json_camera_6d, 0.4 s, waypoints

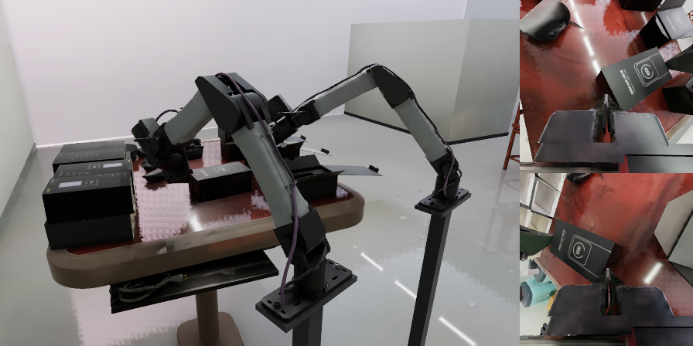R -34 -23 1169, -76 51 41, 54 13 83, 0. L -213 16 1079, 16 13 98, 95 -30 -11, 0. Camera 469, -1 -93 -36
{"right": {"position": [-0.034, -0.023, 1.169], "rotation": [-0.369, -0.851, 0.374, 0.536, 0.134, 0.833], "gripper": 0.000}, "left": {"position": [-0.213, 0.016, 1.079], "rotation": [-0.282, -0.944, 0.171, 0.946, -0.304, -0.115], "gripper": 0.000}}

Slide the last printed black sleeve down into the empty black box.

{"right": {"position": [-0.039, -0.022, 1.173], "rotation": [-0.367, -0.851, 0.375, 0.544, 0.131, 0.829], "gripper": 0.000}, "left": {"position": [-0.212, 0.013, 1.085], "rotation": [-0.283, -0.944, 0.168, 0.944, -0.305, -0.123], "gripper": 0.000}}
